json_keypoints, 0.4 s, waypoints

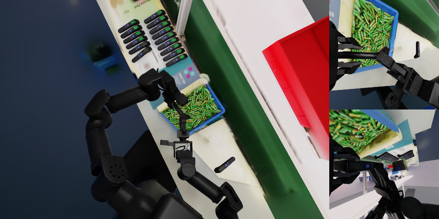R 380 150 151, 76 64 -11, 14 -1 99, 33. L 402 223 159, -23 -51 -83, -97 22 13, 34. Camera 305 219 1215, 4 3 -100, 64 -77 0
{"right": {"points": [288.2, 73.3, 163.8, 376.1, 149.8, 124.8, 383.7, 149.5, 176.9]}, "left": {"points": [430.1, 284.2, 257.9, 376.1, 228.6, 162.4, 428.3, 216.5, 155.2]}}

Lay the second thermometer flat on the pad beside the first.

{"right": {"points": [287.2, 66.0, 164.1, 377.5, 142.4, 141.5, 380.4, 142.2, 161.3]}, "left": {"points": [431.2, 288.9, 261.3, 374.4, 234.1, 166.2, 432.3, 220.6, 158.3]}}
